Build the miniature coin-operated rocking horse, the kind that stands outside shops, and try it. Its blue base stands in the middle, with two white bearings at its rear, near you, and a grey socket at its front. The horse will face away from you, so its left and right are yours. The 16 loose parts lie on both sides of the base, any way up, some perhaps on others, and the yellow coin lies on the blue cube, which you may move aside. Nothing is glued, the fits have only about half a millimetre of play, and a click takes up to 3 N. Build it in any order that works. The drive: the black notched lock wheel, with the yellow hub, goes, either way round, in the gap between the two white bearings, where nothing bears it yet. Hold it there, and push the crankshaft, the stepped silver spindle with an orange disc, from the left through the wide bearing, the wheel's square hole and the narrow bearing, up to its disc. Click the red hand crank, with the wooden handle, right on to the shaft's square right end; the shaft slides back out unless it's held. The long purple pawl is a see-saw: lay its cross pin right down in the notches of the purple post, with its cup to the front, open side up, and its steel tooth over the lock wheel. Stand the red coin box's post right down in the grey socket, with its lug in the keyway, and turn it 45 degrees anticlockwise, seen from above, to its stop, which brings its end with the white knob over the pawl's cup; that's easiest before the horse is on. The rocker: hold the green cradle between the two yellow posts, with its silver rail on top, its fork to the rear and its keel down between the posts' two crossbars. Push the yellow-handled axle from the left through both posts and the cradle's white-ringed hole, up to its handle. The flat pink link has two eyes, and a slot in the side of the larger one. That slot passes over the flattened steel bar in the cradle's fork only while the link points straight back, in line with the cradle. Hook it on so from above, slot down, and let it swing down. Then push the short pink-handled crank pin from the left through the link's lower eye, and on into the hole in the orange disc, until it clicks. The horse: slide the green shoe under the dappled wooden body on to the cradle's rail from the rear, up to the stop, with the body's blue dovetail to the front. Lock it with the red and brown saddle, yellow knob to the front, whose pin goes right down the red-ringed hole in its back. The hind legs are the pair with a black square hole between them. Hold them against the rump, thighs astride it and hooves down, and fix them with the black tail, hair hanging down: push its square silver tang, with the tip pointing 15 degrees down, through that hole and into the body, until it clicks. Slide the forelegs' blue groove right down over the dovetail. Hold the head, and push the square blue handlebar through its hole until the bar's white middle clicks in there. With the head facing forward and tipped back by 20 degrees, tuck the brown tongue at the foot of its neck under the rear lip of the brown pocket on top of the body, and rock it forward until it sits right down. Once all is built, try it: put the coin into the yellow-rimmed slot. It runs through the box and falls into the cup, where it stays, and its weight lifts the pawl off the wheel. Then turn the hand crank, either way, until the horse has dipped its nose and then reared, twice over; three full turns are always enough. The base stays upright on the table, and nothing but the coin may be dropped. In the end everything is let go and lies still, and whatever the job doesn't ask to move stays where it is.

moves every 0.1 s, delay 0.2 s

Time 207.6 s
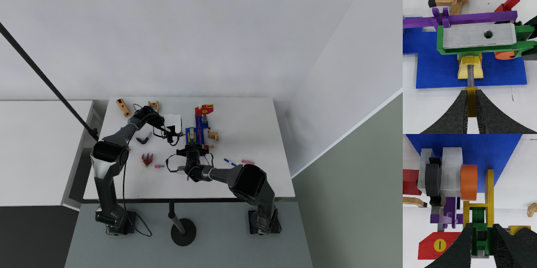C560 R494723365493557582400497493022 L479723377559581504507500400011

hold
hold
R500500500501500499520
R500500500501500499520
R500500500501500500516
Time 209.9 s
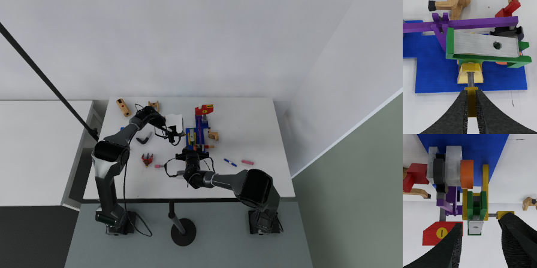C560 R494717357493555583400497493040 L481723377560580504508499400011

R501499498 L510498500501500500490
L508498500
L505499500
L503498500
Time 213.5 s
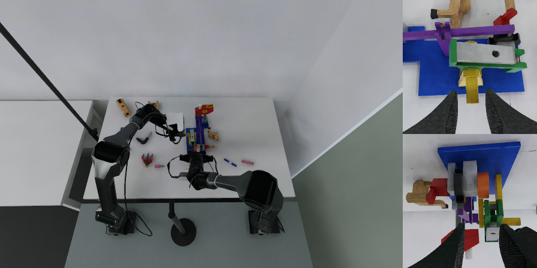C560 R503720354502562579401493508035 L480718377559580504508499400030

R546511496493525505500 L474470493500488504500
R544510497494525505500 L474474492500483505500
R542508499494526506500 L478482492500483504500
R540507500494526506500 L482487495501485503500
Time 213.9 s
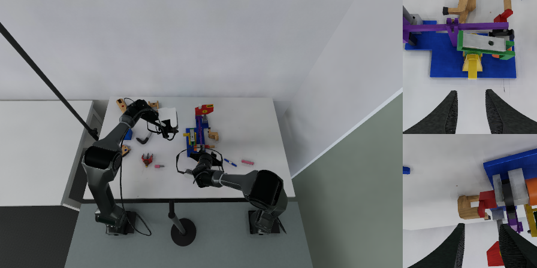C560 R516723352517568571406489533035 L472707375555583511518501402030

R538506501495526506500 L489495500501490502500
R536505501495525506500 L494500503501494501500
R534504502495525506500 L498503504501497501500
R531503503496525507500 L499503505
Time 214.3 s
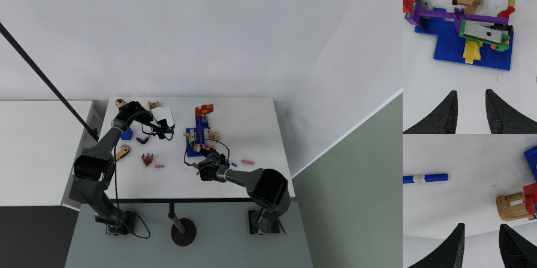C560 R527724351530573561419485557035 L468703372552584516528501404030

R530503502496525507500 L499503505
R528502502496525508500 L499502505
R527503501495525508500 L500502504
R526503500495525508500 L500502502
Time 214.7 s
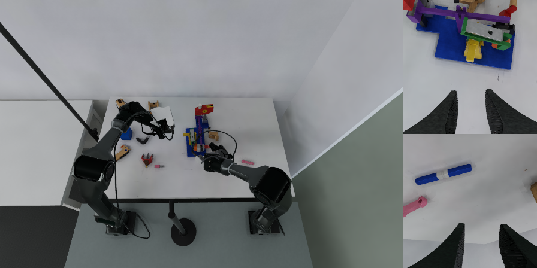C560 R537724352538578549437483576035 L467703373551584517529502404030

R524504498495524508500 L500502501
R523504497495524509500 L501502500
R521504496494524510500
R519504496494524510500
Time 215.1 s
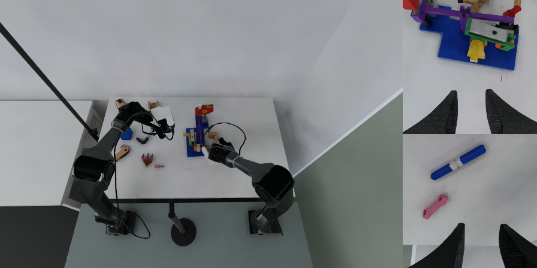C560 R544724352542583535460482590035 L467703373551584518530503405030

R516505496494523510500
R514505495494522511500
R512505495493522512500
R511505496493522512500
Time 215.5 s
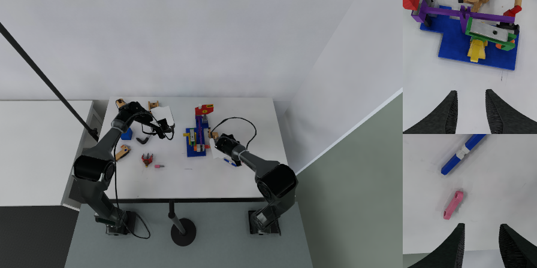C560 R550723351541589520486484598035 L467703374551584518530503405030

R508505497493521513500
R506506497493521514500
R505510498494519514500
R503514499494517513500
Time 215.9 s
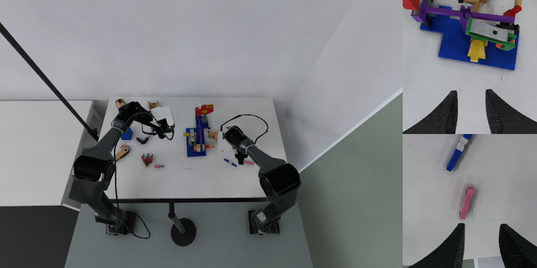C560 R554723350532594507510490599035 L467703374551584518530503405030

R501515500495514510500
R499515501497509507500
R497515501498505505500
R497516502499504504500
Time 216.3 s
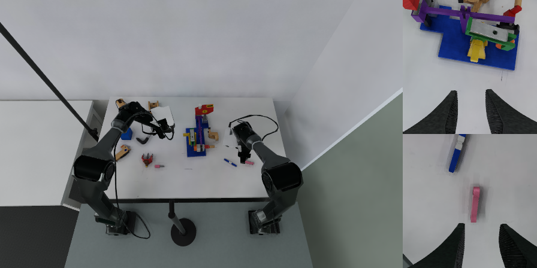C560 R557725349524597498525496597035 L467703374551584518530503405030

R497518501499503504500
R496517501499503504500
R496514501500503504500
R495511502500503504500
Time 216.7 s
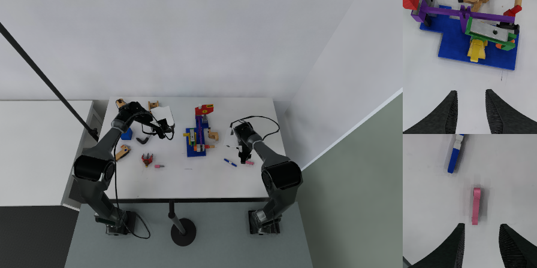C560 R557727349524597497526496596035 L467704374551584518530503405030

R495510501500503504500
R495509501500503503500
R495509501500503503500
R496507501499502503500
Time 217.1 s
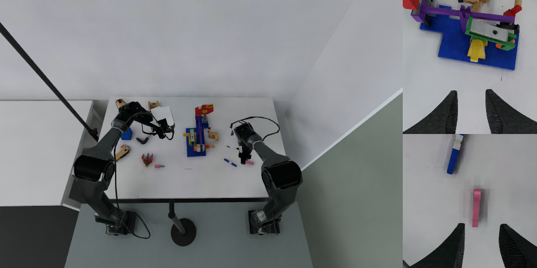C560 R557728349523597498526496596035 L467704374551584518530503405030

R497505501
R498502500
hold
hold
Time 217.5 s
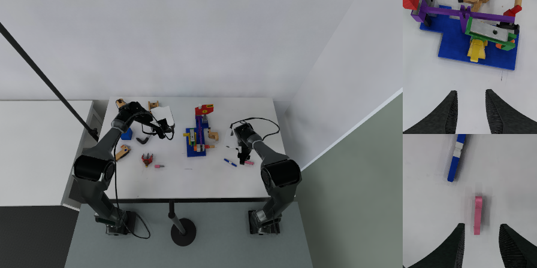C560 R556730349521598496528498596035 L467704374551584518530503405030

hold
R501510500
R503518499
R504522498499500500500
R505521499
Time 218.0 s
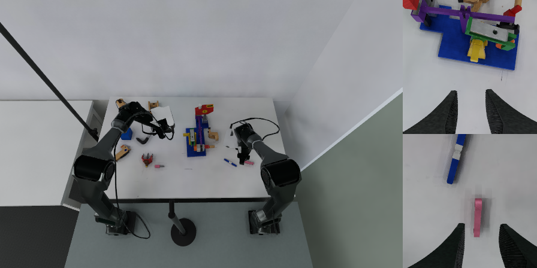C560 R556732349520598497528498596035 L467704374551584518530503405030

R504517500
R504514500
R504511499
R505509499
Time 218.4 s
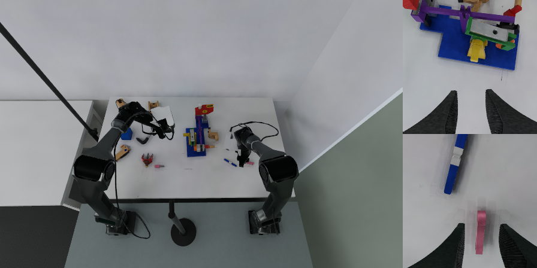C560 R556738348519598495528499596035 L467704374551584518530503405030

R505508499
R505509499
R505509499
R504506499
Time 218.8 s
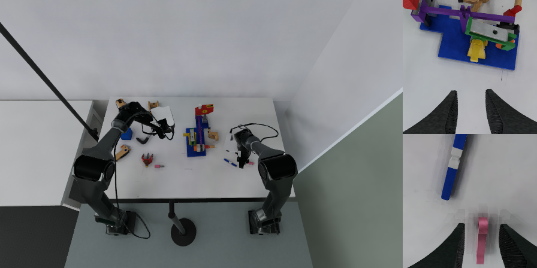C560 R557741348519598496528499596035 L467704374551584518530503405030

R504503500
R503501500
R503500500
R503500499
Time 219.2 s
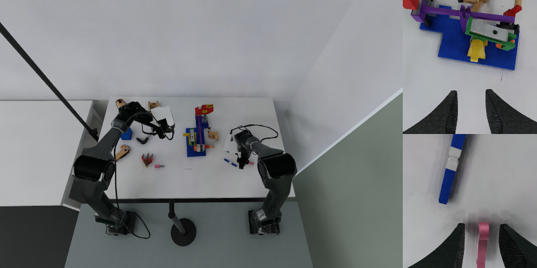C560 R557742348519598496528499596035 L467704374551584518530503405030

R503500500
R502500499
hold
hold
hold
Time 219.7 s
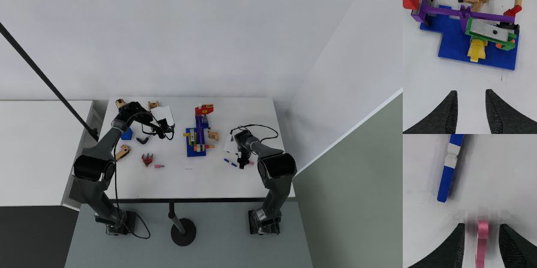C560 R558742348520598496528499596035 L467704374551584518530503405030

hold
hold
R500500500499499500466
R500500500499499500466
R500500500500499500481
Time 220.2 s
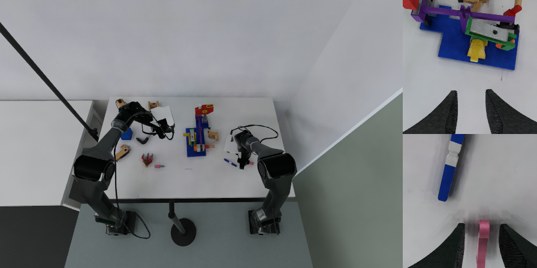C560 R558742348520598496528499596021 L467704374551584518530503405030

R500500500500500500494
R500500500500500500494
R500500500500500500494
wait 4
R500489500
R499479500
R496469502500496500494
R492464504501493500494
